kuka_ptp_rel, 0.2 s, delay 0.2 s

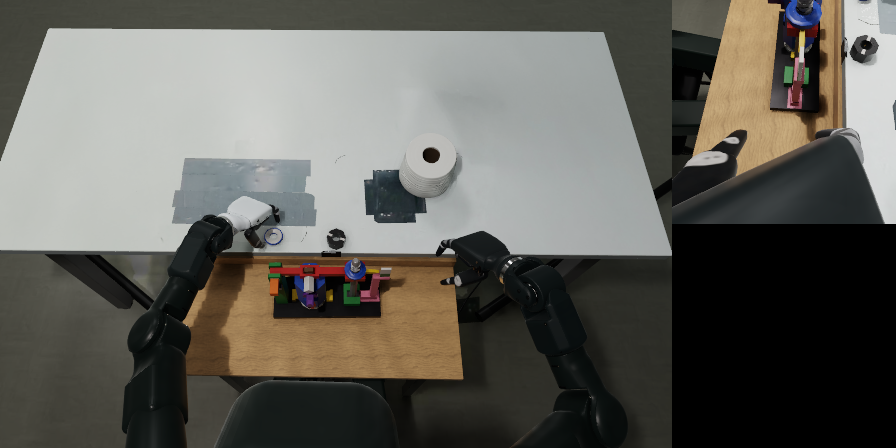R joints -43 -53 20 -3 -14 1 50, 464 -237 174, -8 64 -77, 99 13 0, 54, tips -16 76 196, -9 142 189, -19 101 133, -40 110 125, -61 122 120. L joints -61 26 -40 51 32 -11 -27, 597 149 25, -24 -58 -78, 92 -40 1, 66, tips 62 73 159, 54 171 157, 50 112 118, 72 114 107, 94 120 97. Camera 77 -37 1145, 44 2 -90, 5 -100 0

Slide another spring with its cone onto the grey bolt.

R: GRIP(59.4)
L: PTP_REL {A1 0.09, A2 -0.44, A3 -0.19, A4 0.92, A5 0.25, A6 -0.40, A7 0.80}
L: GRIP(71.6)
